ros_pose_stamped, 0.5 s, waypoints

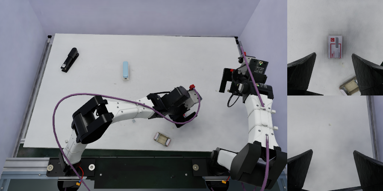R 301 -386 178, 67 -13 -73, -19 -98 0, 94. L 228 -167 69, 30 -62 -73, -90 -44 0, 82. Camera -175 12 948, 49 -1 -87, 0 -100 1
right_pose: {position: {x: 0.3009, y: -0.3859, z: 0.1778}, orientation: {x: 0.925, y: -0.088, z: 0.368, w: 0.034}}
right_gripper: {position: 0.0944}
left_pose: {position: {x: 0.2281, y: -0.1671, z: 0.0690}, orientation: {x: 0.788, y: -0.492, z: 0.313, w: 0.198}}
left_gripper: {position: 0.0823}

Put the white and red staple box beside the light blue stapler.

right_pose: {position: {x: 0.3008, y: -0.3858, z: 0.1777}, orientation: {x: 0.925, y: -0.088, z: 0.368, w: 0.034}}
left_pose: {position: {x: 0.2311, y: -0.1755, z: 0.0633}, orientation: {x: 0.781, y: -0.502, z: 0.313, w: 0.198}}
left_gripper: {position: 0.0824}
